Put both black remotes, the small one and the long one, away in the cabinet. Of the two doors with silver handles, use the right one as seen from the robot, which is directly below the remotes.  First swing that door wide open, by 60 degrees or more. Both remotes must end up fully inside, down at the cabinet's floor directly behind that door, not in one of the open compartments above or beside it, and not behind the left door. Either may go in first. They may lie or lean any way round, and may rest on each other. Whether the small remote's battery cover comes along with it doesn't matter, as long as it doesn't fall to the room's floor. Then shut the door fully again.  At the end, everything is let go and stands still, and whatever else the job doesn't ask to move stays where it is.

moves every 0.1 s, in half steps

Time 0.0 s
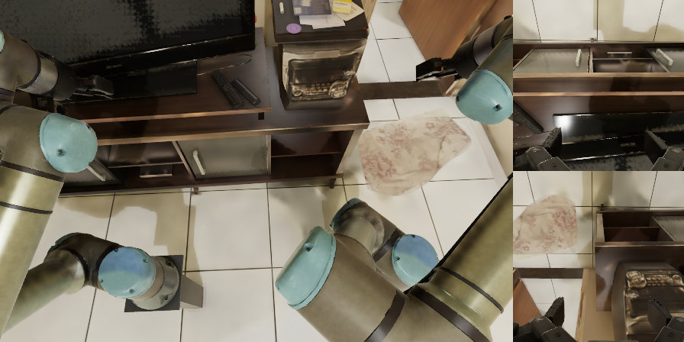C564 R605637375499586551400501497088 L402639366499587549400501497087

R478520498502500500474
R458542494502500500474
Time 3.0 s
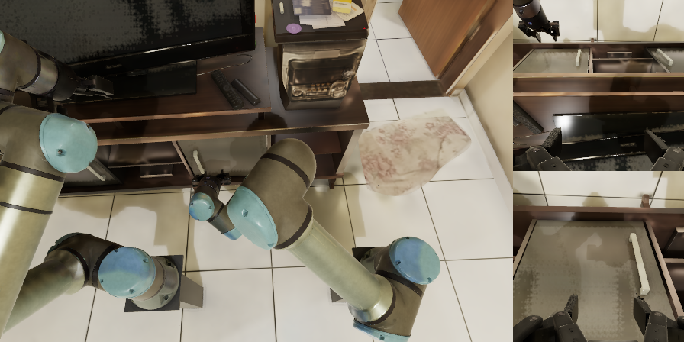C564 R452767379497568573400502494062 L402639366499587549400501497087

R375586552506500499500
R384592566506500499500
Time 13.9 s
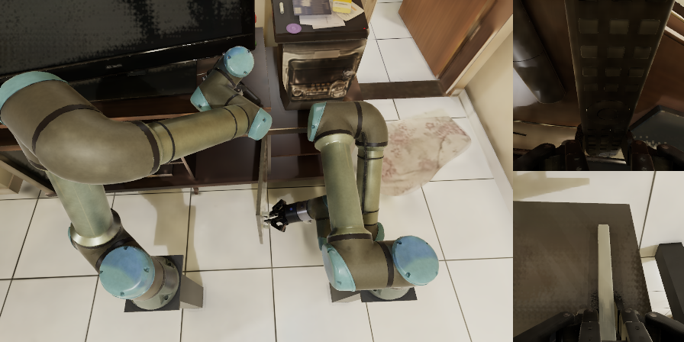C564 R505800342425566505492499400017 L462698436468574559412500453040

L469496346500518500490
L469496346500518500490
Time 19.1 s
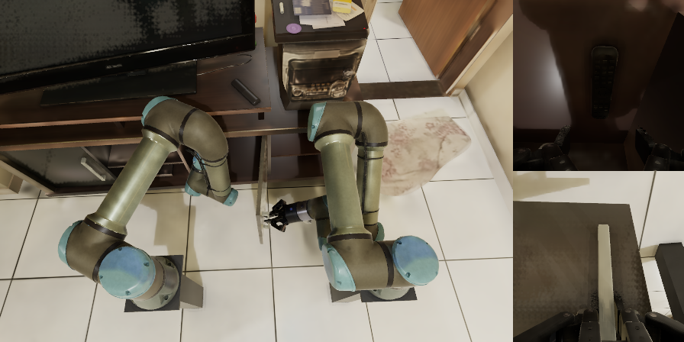C564 R505800342425566505492499400017 L440817436494577564400499491071

L523398372494494499500
L521396374494494499500
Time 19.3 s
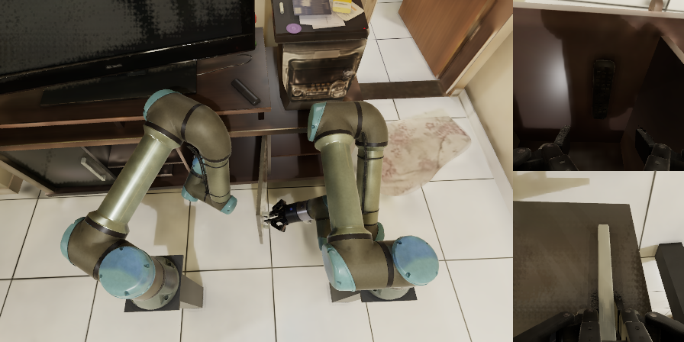C564 R505800342425566505492499400017 L442808425493578562401499490071

L523394372496496499500
L525392376496496499500
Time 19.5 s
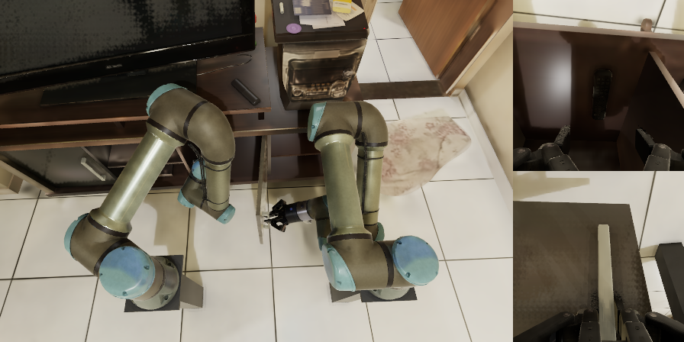C564 R505800342425566505492499400017 L444798413492579560401499488071

L529388383496494499500
L534380392496492497500
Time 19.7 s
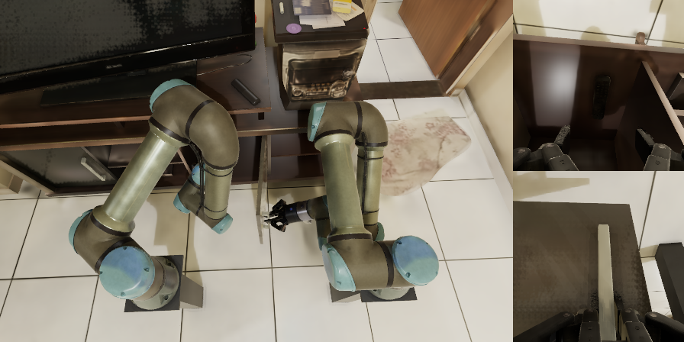C564 R505800342425566505492499400017 L447788403491580559401499486071

L539370408496490497500
L543364418496488499500
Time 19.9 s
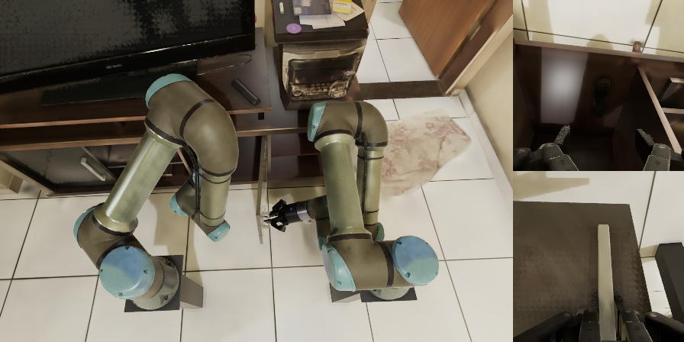C564 R505800342425566505492499400017 L449780396491581558401500484071

L550354438498486500500
L554350451498486500500
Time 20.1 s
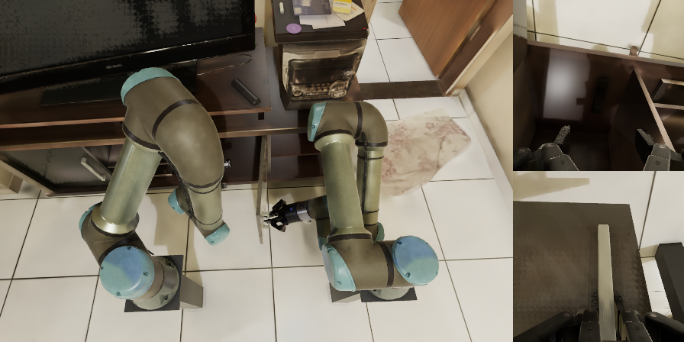C564 R505800342425566505492499400017 L453767389488582556402499480071

L560346472500486498500
L562346485500484498500
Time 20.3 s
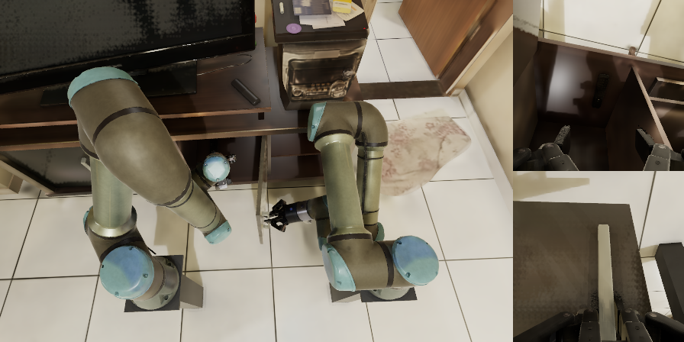C564 R505800342425566505492499400017 L460750386485582555403499474071

L565346500500482498500
L564346504500482498500
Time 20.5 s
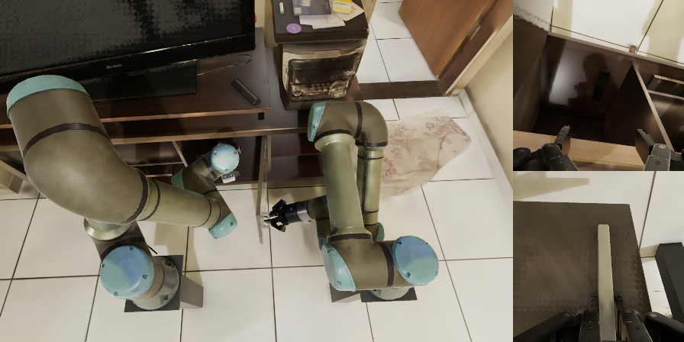C564 R505800342425566505492499400017 L465736386482582554405499469071

L566346506500482500500
L566346506502484500500
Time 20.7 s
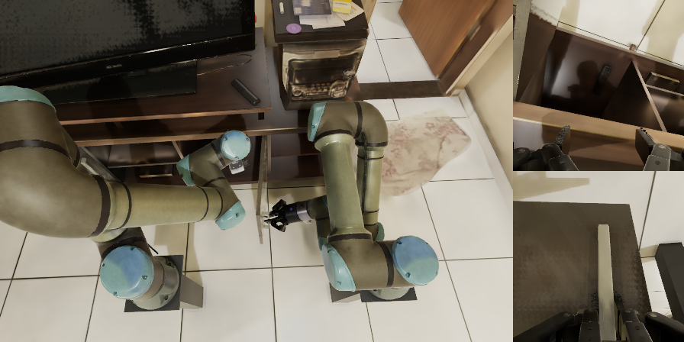C564 R505800342425566505492499400017 L471723386479582553407499464071

L569350521502482500500
L571356533502480498500
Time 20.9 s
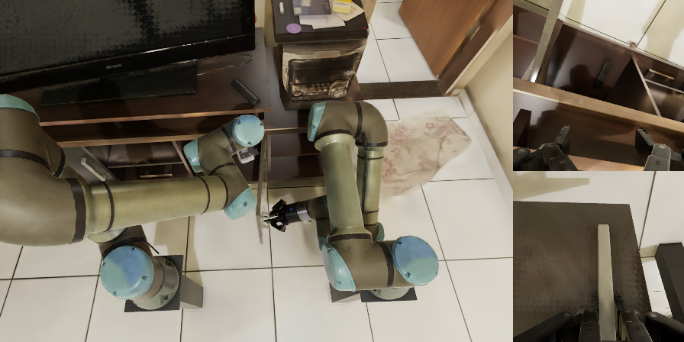C564 R505800342425566505492499400017 L477709388476582552409499459071

L577384569500476498500
L580410596500474500500
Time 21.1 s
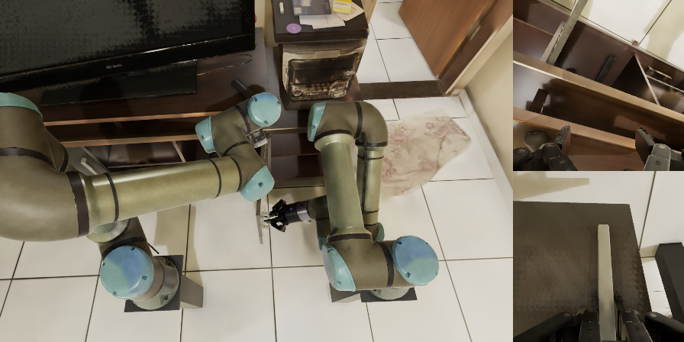C564 R505800342425566505492499400017 L484699394472582550412500452071

L572456627500474500500
L565482636500474500500
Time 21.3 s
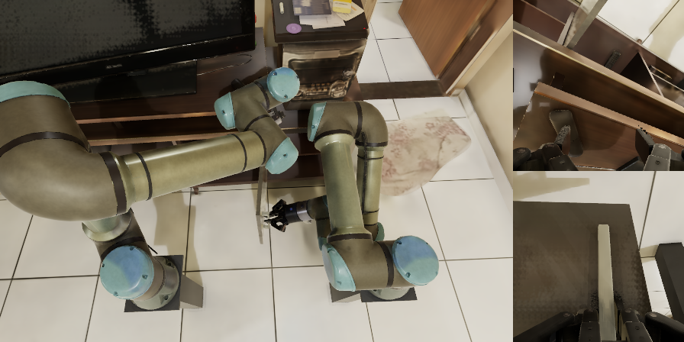C564 R505800342425566505492499400017 L491695406468582548417500445071

L547506622500480500500
L541508601500484500500
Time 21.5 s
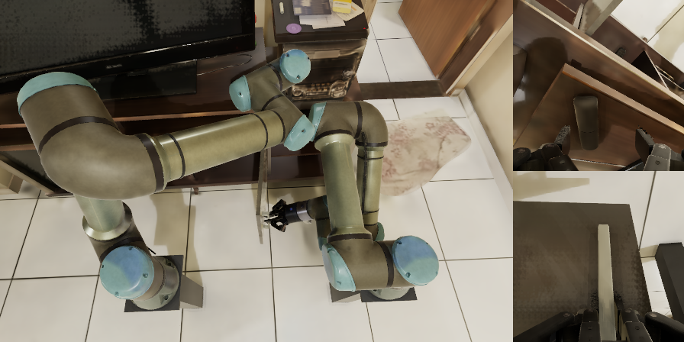C564 R505800342425566505492499400017 L496695417465582546420500440071

L521508553500492500500
L510504524
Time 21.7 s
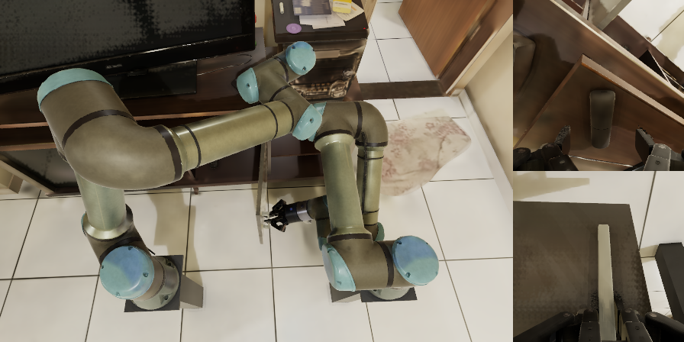C564 R505800342425566505492499400017 L498696422464582545422500437071

hold
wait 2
L487526514
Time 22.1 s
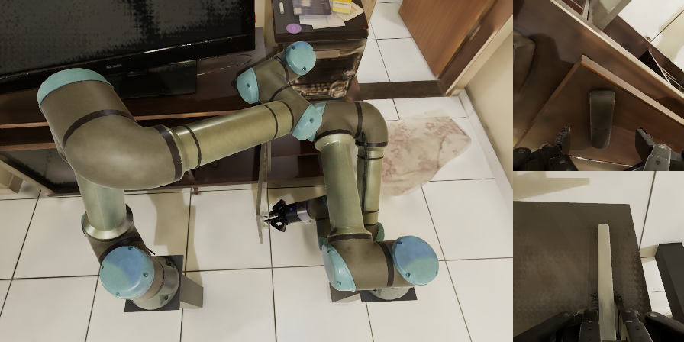C564 R505800342425566505492499400017 L498696422464582545422500437071

L477550528
L467566535
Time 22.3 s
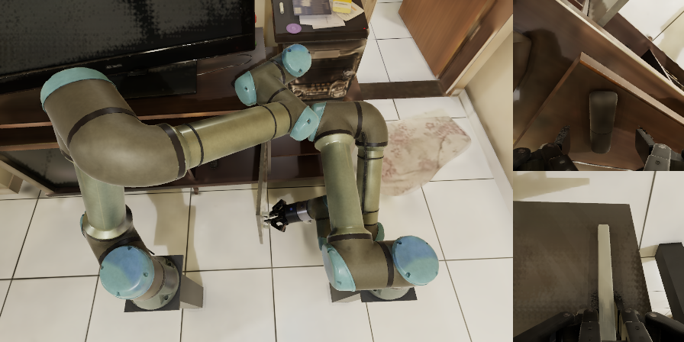C564 R505800342425566505492499400017 L495701425464582545422500437071

L472560531
L477550524
